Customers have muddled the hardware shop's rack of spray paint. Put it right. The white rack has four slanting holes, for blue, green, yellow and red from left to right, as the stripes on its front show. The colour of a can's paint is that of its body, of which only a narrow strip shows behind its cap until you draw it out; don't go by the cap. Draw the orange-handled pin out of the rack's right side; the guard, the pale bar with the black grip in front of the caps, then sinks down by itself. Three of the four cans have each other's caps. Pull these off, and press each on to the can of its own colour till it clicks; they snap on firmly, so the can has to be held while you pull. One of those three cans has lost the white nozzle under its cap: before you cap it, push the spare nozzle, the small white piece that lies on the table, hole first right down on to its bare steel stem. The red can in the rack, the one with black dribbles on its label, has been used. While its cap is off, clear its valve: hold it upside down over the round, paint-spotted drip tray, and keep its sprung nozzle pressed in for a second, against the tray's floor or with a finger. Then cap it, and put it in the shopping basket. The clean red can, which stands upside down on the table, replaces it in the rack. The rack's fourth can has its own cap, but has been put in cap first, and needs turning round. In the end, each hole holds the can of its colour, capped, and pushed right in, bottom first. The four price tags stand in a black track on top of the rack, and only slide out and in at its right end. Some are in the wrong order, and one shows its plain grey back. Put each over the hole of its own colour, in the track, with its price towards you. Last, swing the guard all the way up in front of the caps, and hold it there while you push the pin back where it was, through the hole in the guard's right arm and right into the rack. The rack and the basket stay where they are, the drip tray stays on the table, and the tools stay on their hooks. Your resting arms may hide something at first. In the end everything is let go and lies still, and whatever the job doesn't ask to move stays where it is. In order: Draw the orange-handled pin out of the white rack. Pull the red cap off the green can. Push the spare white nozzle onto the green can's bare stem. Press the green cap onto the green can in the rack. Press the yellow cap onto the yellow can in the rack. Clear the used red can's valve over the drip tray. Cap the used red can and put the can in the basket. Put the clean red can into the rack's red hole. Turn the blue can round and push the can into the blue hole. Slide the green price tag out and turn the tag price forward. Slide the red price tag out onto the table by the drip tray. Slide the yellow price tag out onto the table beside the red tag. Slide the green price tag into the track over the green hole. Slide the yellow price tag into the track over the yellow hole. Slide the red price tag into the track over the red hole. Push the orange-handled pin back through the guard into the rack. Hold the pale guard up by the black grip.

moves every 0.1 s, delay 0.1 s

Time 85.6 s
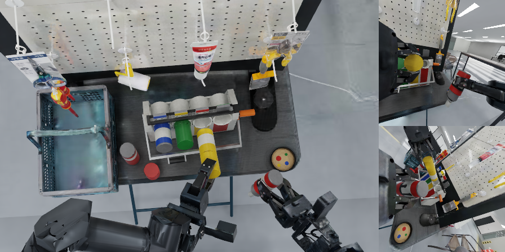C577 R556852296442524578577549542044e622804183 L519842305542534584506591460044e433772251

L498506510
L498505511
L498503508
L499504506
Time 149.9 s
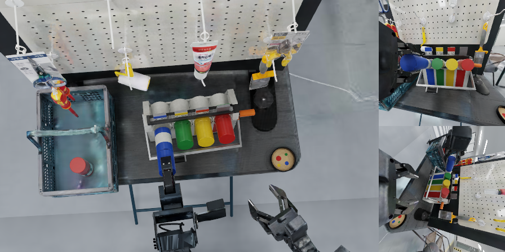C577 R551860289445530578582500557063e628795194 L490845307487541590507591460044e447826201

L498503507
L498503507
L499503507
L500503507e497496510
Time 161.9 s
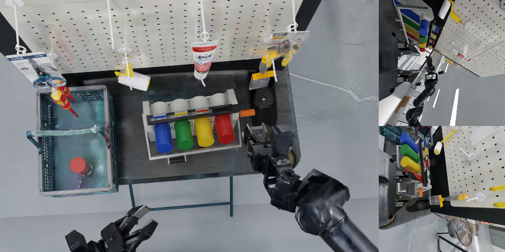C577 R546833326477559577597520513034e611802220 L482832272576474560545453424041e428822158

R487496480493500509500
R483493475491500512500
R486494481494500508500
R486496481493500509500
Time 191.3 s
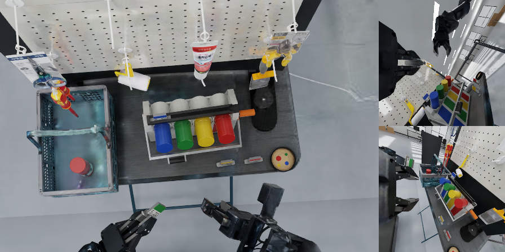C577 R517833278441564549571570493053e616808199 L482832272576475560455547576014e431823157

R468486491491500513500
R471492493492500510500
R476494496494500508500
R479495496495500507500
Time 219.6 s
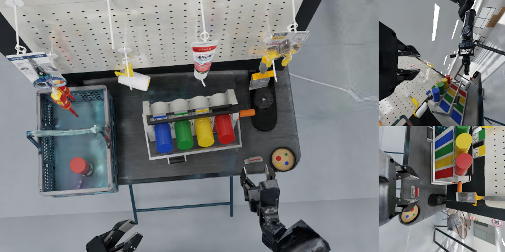C577 R552881309487551585599501514055e607814202 L472835264576475559456547577035e424818152

R504511499
R503508500
R502507500
R502506500
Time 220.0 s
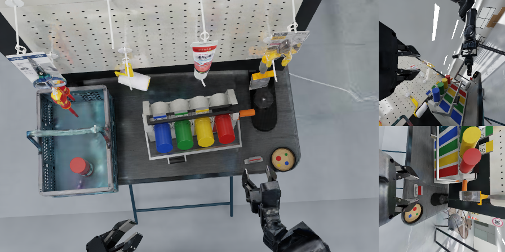C577 R554886308488551585599500514055e606815201 L472835264576475559456547577035e424818152

R502507500
R503507500
R501504500
hold
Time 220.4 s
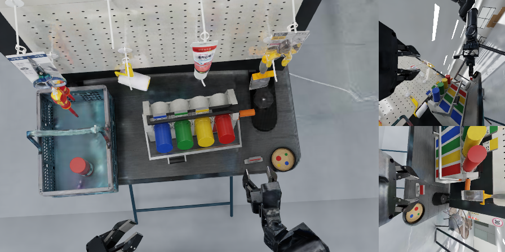C577 R554888308488551585599501514055e605816201 L472835264576475559456547577035e424818152

hold
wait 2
R500501503
R500503506
R499505513
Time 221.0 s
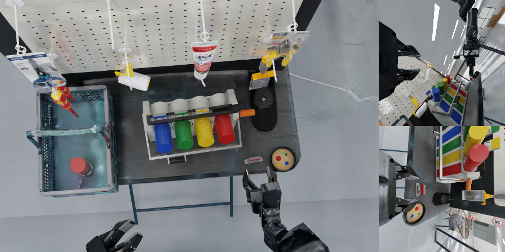C577 R554889308488551585599500514055e604817202 L472835264576475559456547577035e424818152

R498507518
R497508521
R497508521501499500500
R497506518
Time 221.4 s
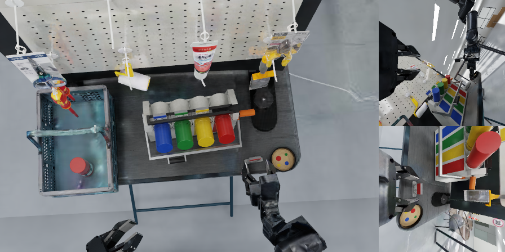C577 R554893314488551585599500514055e599818205 L472835264576475559456547577035e424818152

R498504514
R497501508501500500460
R498499504500500500460
R499499502500500500460
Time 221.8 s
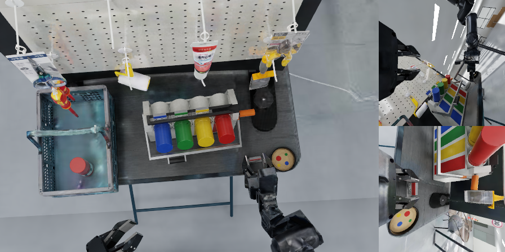C577 R553895319487550585599500515039e594819209 L472835264576475559456547577035e424818152

R500499501500500500467
R500499501500500500467
R500499501500500500467
R500488500
R500478499
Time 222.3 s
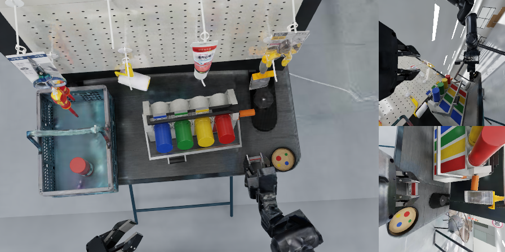C577 R553894319487551585599500515034e595818209 L472835264576475559456547577035e424818152

R502460500
R504448500
R503440504
R502440506e522486498
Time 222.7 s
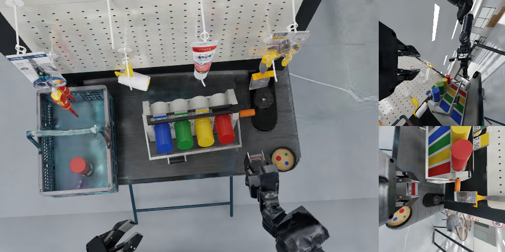C577 R552881318487551585599500515034e603815208 L472835264576475559456547577035e424818152

R500441510e515488502
R498443513502501501490
R494448520
R491448529
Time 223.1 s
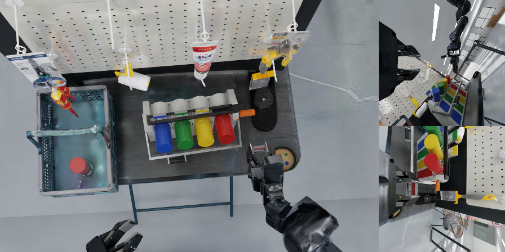C577 R552858321488552585599500515034e609809210 L472835264576475559456547577035e424818152

R487451538
R483452543
R486465538
R489476530
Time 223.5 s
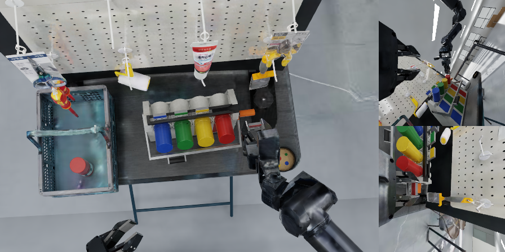C577 R547842335488551585599500515034e605806221 L472835264576475559456547577035e424818152

R492487522
R494492514
R495497511
R496502510
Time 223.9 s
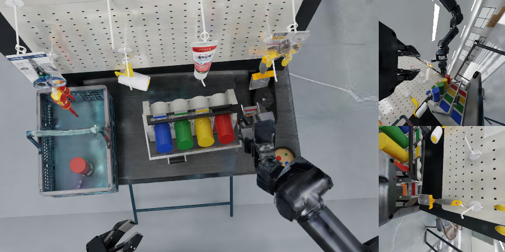C577 R544838342487550586599500514034e600805228 L472835264576475559456547577035e424818152

R496503509
R497501508
R498500506
R498502504
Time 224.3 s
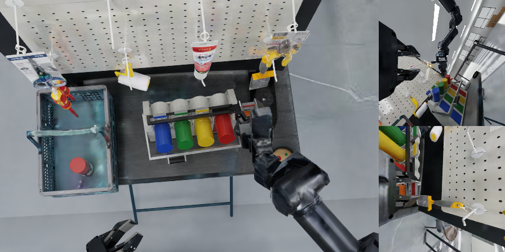C577 R543839345487550586599500515034e598805230 L472835264576475559456547577035e424818152

R499504502
R499506500
R500505500
R499503500
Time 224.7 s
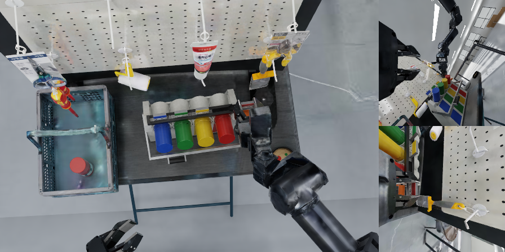C577 R543841346487550586599500514034e597805230 L472835264576475559456547577035e424818152

hold
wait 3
R497501501500501500508 L502503503498498498500
R494501501 L504505506497497496500
R489501500 L511512511494494492500
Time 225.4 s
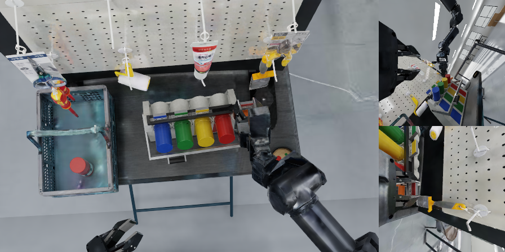C577 R542841346488550586599500514034e596805230 L472836264576475561455548576035e425818152

R486501498 L515516516491491490500
R481501497 L519519518489490488500
R478501496 L519519520490490487500e520509510
R474501496499499502500 L520519520490490487500e516508512
